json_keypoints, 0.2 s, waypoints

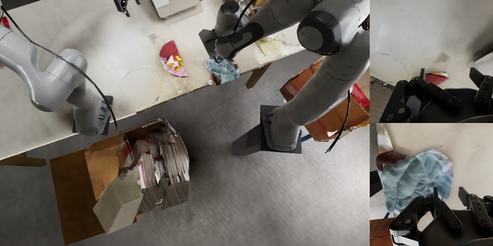R 329 -137 38, -1 0 -100, 89 46 -1, 46. L 464 299 157, -26 -27 -93, 90 -42 -13, 88. Camera -304 -10 1147, 22 1 -98, 8 -100 0
{"right": {"points": [330.4, -136.5, 158.3, 299.6, -151.6, 38.7, 358.0, -121.7, 37.9]}, "left": {"points": [495.5, 331.1, 268.1, 512.5, 276.3, 149.7, 416.0, 321.9, 163.8]}}

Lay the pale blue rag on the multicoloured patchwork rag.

{"right": {"points": [326.2, -142.8, 142.3, 296.1, -157.3, 22.6, 354.4, -128.7, 22.0]}, "left": {"points": [495.3, 330.1, 267.8, 511.8, 275.3, 149.4, 415.8, 321.5, 163.4]}}
